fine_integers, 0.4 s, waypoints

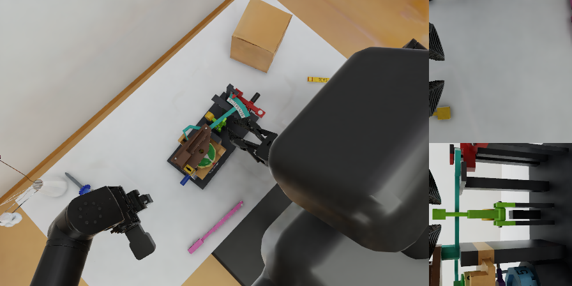R 265 -77 187, 93 11 -36, -12 99 0, 24. L 293 280 126, 2 -1 -100, 24 97 0, 24. Camera 140 119 1049, 14 -14 -98, -70 -71 0
26494,-7728,18737,-1119,19339,764,2400,29313,28019,12636,3761,30955,-85,2405

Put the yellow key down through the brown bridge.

24178,-7996,19286,-1172,19407,741,2556,39440,33984,7930,2957,30550,-44,2248
